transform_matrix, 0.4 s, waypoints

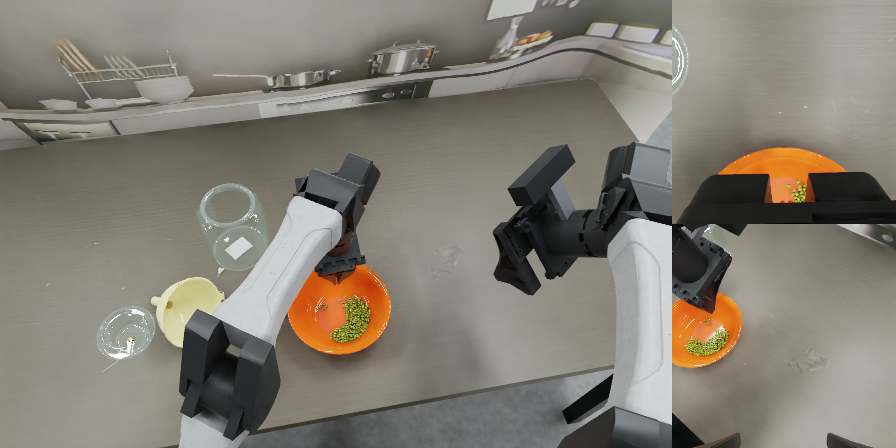R 318 -314 213, 55 38 -74, 58 -82 1, 74. L 404 -68 77, 27 0 -96, 2 -100 0, 2. Camera -1 2 824, 57 -10 -82, -17 -99 0
right matrix: 0.601 0.578 0.552 0.318 0.434 -0.816 0.383 -0.314 0.672 0.009 -0.741 0.213; gripper: 0.074
left matrix: 0.963 0.017 0.267 0.404 0.017 -1.000 0.000 -0.068 0.267 0.004 -0.964 0.077; gripper: 0.002

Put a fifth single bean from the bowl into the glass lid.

right matrix: 0.600 0.579 0.553 0.318 0.434 -0.815 0.383 -0.314 0.673 0.010 -0.740 0.213
left matrix: 0.954 0.016 0.301 0.403 0.024 -0.999 -0.023 -0.058 0.300 0.029 -0.953 0.112; gripper: 0.000
